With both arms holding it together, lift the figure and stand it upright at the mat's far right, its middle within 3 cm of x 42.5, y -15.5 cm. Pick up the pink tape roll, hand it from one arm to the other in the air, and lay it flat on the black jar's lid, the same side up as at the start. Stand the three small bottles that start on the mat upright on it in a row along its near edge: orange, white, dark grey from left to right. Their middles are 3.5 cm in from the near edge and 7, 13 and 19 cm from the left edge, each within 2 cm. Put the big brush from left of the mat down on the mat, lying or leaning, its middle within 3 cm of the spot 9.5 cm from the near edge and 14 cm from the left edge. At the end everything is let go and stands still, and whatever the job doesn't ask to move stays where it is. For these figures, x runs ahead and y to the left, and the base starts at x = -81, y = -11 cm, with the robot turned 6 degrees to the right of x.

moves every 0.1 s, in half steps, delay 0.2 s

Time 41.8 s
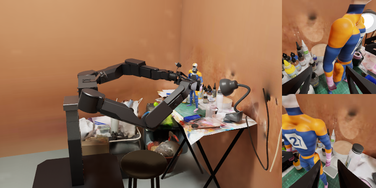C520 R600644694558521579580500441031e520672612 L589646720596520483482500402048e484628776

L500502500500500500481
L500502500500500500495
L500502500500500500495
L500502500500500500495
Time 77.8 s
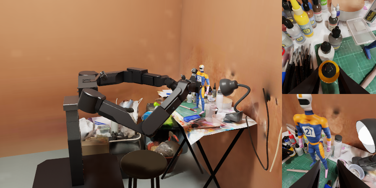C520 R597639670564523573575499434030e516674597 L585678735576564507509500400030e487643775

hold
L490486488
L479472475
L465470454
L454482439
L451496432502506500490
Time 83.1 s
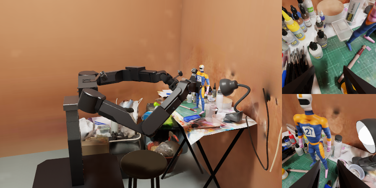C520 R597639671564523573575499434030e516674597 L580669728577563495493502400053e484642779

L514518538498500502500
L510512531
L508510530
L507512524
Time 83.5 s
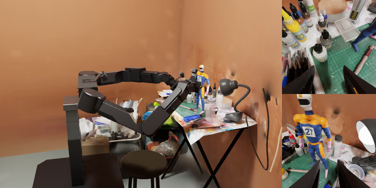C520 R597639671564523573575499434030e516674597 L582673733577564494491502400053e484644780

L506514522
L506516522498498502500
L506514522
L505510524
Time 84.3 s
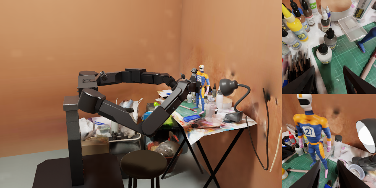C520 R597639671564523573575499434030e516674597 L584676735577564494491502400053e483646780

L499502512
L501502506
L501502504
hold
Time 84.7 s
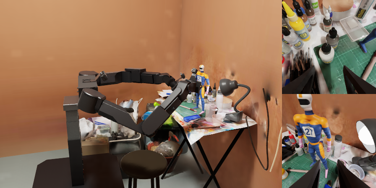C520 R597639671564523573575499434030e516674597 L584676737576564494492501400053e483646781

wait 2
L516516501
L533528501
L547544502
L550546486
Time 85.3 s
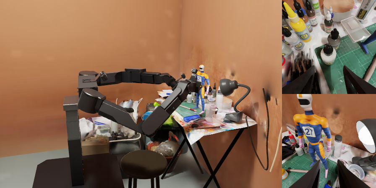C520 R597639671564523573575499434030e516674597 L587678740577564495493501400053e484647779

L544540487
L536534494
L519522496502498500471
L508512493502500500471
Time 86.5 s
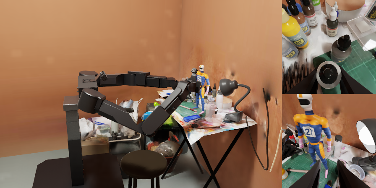C520 R597640671564523573575499434030e516674597 L596685739576565495494500400034e489649773

L494456490
L497476497
L498490502
L497490503
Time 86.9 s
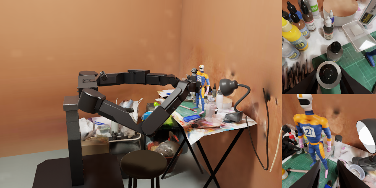C520 R597640671564523573575499434030e516674597 L595679736576565494492500400034e489646773

L497490503
L497490503
L499490504
L500492502e500508502
L500496500
hold
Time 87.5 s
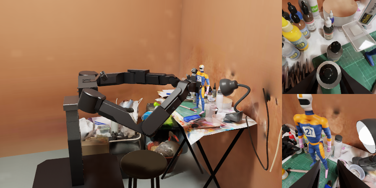C520 R597640671564523573575499434030e516674597 L594678737576565495492500400034e488646773

L498510498
L498510500
L498510500
L500506500
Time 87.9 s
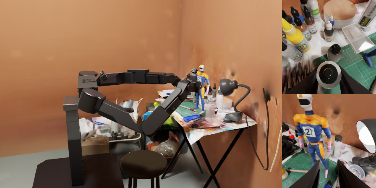C520 R597640671564523573575499434030e516674597 L594677737577564494492500400034e488646773

hold
hold
hold
L496480491
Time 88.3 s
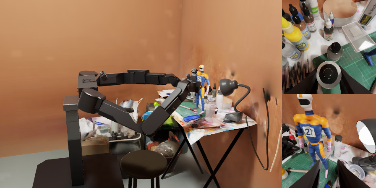C520 R597640671564523573575499434030e516674597 L594678737577564494492500400034e488646773

L490464481500498500490
L476438452500496498490
L464418429501494494490
L458436409503500495490
L459466399503502497490
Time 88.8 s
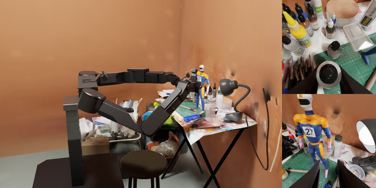C520 R597640671564523573575499434030e516674597 L590670735576565501502499400034e489644772

L459486407502500498490
L473496437
L474500441502502498490e514508474
L467508444502494498490e517512467
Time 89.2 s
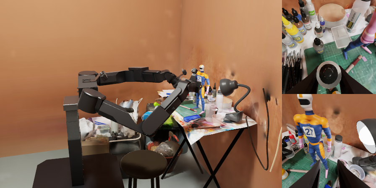C520 R597640671564523573575499434030e516674597 L583665719576565501503499400034e491641768

L459524417500498500490
L471520428
L479540448503504503490
L482558469
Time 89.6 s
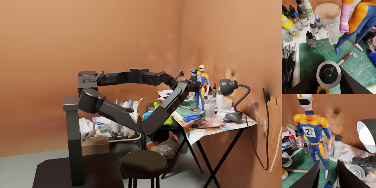C520 R597640671564523573575499434030e516674597 L577666709577563505507499400034e494643763

L481570467503498503490
L483552466
L488536469
L493532484
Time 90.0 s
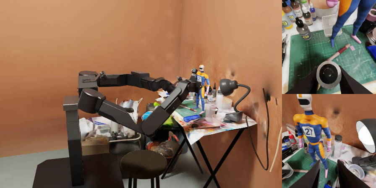C520 R597640671564523573575499434030e516674597 L574676705576565508511500401034e496647760

L494538489
L493538486
L495522487
L497518485
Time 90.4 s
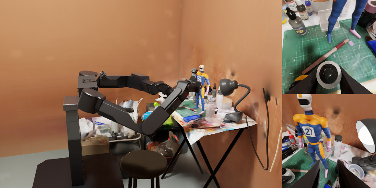C520 R597640670564523573575499434030e516674597 L574681705576564508511500401034e496651758

L497520487
L496526489
L496524489
L498522489
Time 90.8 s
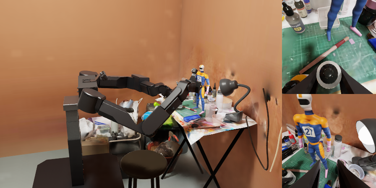C520 R597640670564523573575499434030e516674597 L574683704576564508511500401034e496653758

L498518491e501522494
L498514491e501518494
L496514489
L498508489
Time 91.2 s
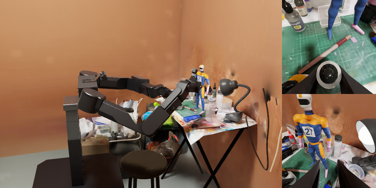C520 R597640670564523573575499434030e516674597 L574685705577563509511501401034e496655758

L498508489
L498508489
L498508491
L499506496
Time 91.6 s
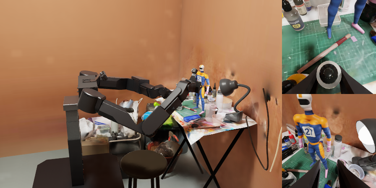C520 R597640670564523573575499434030e516674597 L573685704577563509511501401034e496656758

L498506498
L498506498
L498506498
L498504498
L498504498
L500504498
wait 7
L500504500500500500520
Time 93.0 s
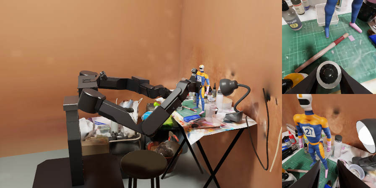C520 R597640671564523573575499434030e516674597 L573685703577563508510500400034e496656757

L500504502500500500520
L500502502500498500515
L503490505
L503488503
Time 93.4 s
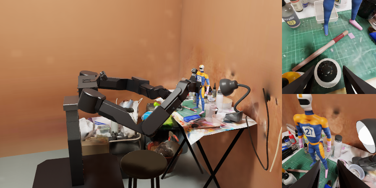C520 R597640671564523573575499434030e516674597 L573687702576565507509500400052e496657757

L503490503
L503492503
L500474502
L496456501
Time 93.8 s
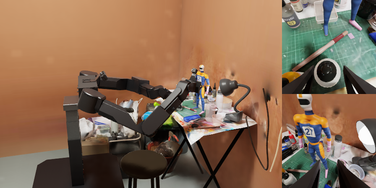C520 R597640671564523573575499434030e516674597 L573686702576564507509500400053e497655757

L493418496
L487404495
L507402516
L530416543
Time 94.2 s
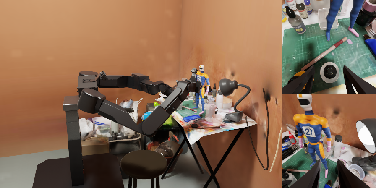C520 R597640671564523573575499434030e516674597 L572673703576565509511500401053e497647758

L544454569e485490533
L554476591496490499500e484510535
L553490587496492501500
L531508556497494503500
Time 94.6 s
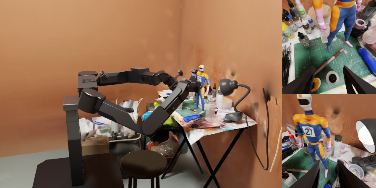C520 R597640670564523573575499434030e516674597 L578659709578563506507501400053e495639760

L531524556498492502500
L536542553
L538556570497494503500
L526544561497492505500
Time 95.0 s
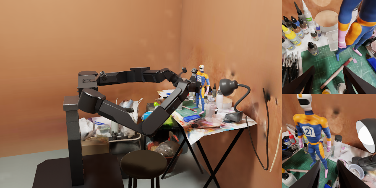C520 R597640670564523573575499434030e516674597 L585661716578562506506502400053e494641763

L520538551497492503500
L521534537
L518544539
L514544538497496503500
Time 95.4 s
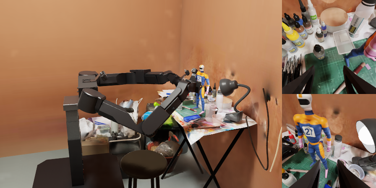C520 R597640671564523573575499434030e516674597 L590666723578563507508502400053e494645764

L511532535497496503500
L508522530
L508520528
L507522526
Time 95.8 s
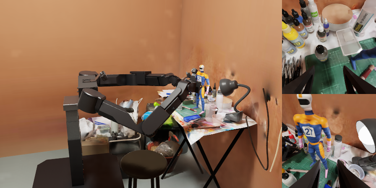C520 R597640671564523573575499434030e516674597 L593671727577563507508501400053e493648765

L505524526
L505524524
L505524524e497524505
L505522524
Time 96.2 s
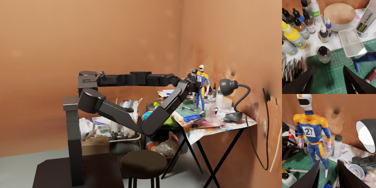C520 R597640671564523573575499434030e516674597 L594673728577563507508502400053e493648765

L502518519
L499512512
L498508508
L498508508
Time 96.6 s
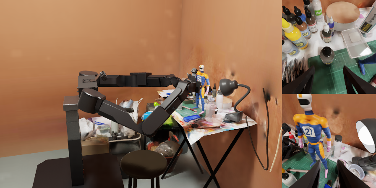C520 R597640671564523573575499434030e516674597 L595675731577564508509501400053e493650765

L498508508
L499510506
L499508506
L501504506
L501502506
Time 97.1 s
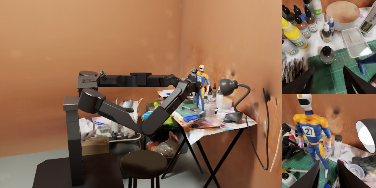C520 R597640671564523573575499434030e516674597 L595676731577564507509501400053e493651765

L499502504
hold
hold
hold
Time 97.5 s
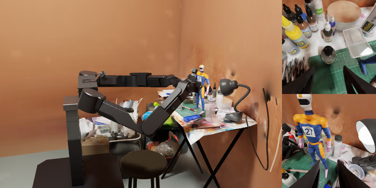C520 R597640671564523573575499434030e516674597 L595676731576564508510501400053e493651765

hold
L516516501
L532530503
L543546511
L546550498
L542542497
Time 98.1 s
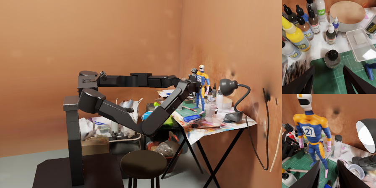C520 R597640671564523573575499434030e516674597 L600680734577563508509501400053e494652763

L534534503
L520520504500496502470
L506510499500496500470
L502502492500500500483
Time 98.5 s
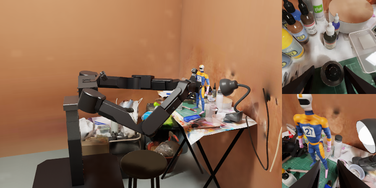C520 R597640671564523573575499434030e516674597 L606686735576564509510501401041e497653757

L501502486500502500490
L503500488500502500490
L503500488500502500490
L496482489
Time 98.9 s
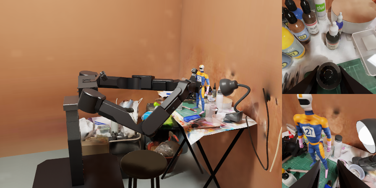C520 R597640671564523573575499434030e516674597 L606686735576564509511501401034e497653756

L492462488
L492450488
L494440490501504494490
L497456497501502494490
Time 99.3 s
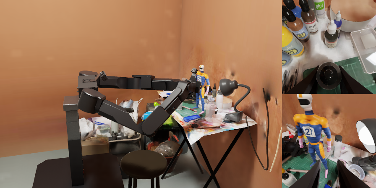C520 R597640671564523573575499434030e516674597 L605684733575566508511500401034e497652756

L499478506
L500492510
L500492510
L500492510
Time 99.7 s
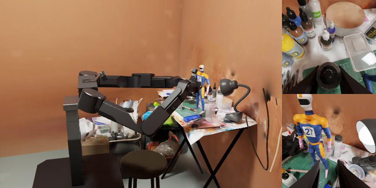C520 R597640671564523573575499434030e516674597 L605679731576565507510500400034e497650756

L500492510
L501492506
L500492502
L500494498
hold
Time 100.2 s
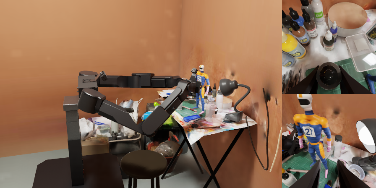C520 R597640671564523573575499434030e516674597 L605678733576564508510500401034e497650757

hold
hold
L485492493
L471482481
L451464461
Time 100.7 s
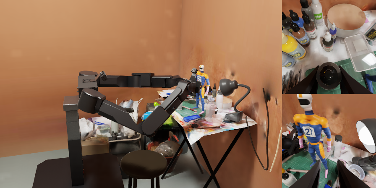C520 R597640671564523573575499434030e516674597 L604677733576565509511500401034e496649758

L438452446
L438448437503508497490
L443456441503508497490
L446466447502506498490
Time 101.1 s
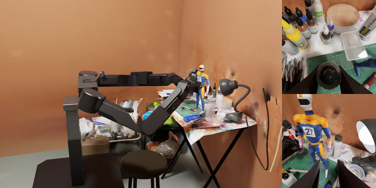C520 R597640671564523573575499434030e516674597 L593669726576565509513499401034e495647762

L448476448502506498490
L449478442505504497490e504496493
L448482440e507496487
L451494426500506500490
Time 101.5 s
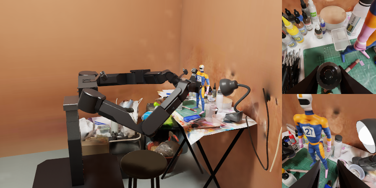C520 R597640671564523573575499434030e516674597 L583662719576564510513500401034e494644763

L455496416502508498490
L456498413502508500490
L457504415502508500490
L461508418504506499490
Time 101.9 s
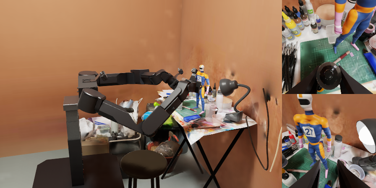C520 R597640671564523573575499434030e516674597 L574661708576565509513499401034e496642759

L463512418504506499490
L485532427504506499490
L509554441
L519568459
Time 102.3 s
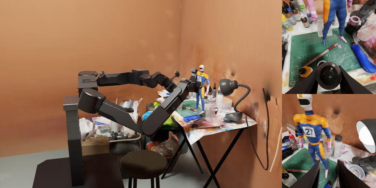C520 R597640671564523573575499434030e516674597 L568661694577563508511500401034e499642751

L531580480501498506490
L540566494
L536560502
L522540501
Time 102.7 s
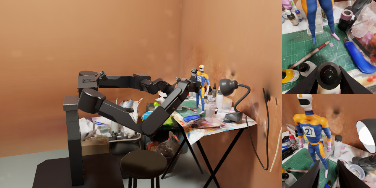C520 R597640671564523573575499434030e516674597 L573672689578563508509501400034e501648746

L513534495
L510534490
L508542490
L506538493
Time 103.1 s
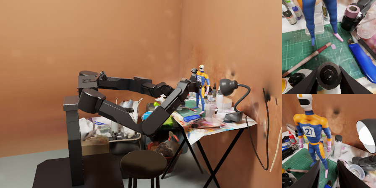C520 R597640671564523573575499434030e516674597 L577678690577563509510501401034e501654745

L503524495
L502520492
L500524490
L500528492
